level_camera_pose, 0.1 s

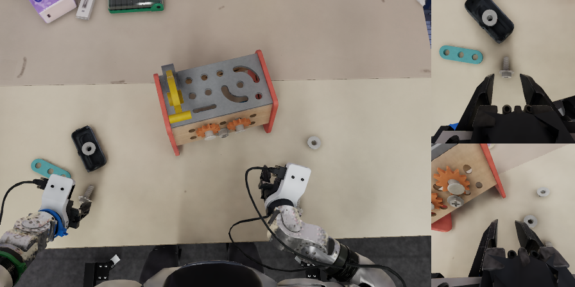R 134 767 144, -2 62 79, 94 27 -19, 30. L -299 793 78, 12 89 45, 97 0 -26, 45. Camera 847, 1 97 26, 100 -1 0
R533692286498562579594527481030 L425698270512589545597500474045

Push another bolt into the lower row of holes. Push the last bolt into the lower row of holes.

R540694281509563577595517475030 L425699267515583553597499475046
